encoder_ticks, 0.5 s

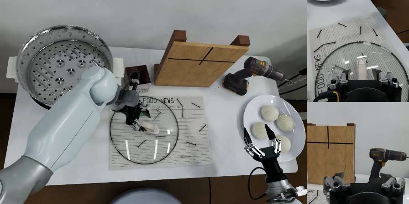R joints -94 69 40 105 22 12 -10, 449 -321 180, 99 13 -8, 13 -99 0, 90. L joints 5 -58 42 -62 -12 0 73, 494 61 81, -19 -57 -80, -95 32 0, 56. Camera 304 196 864, 33 -20 -92, -7 -98 18
977,2834,2503,3247,2304,2183,1938,90,2102,1391,2530,1339,1910,2045,2875,56

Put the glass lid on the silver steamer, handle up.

977,2834,2503,3247,2304,2183,1938,90,2099,1377,2561,1367,1905,2024,2858,55
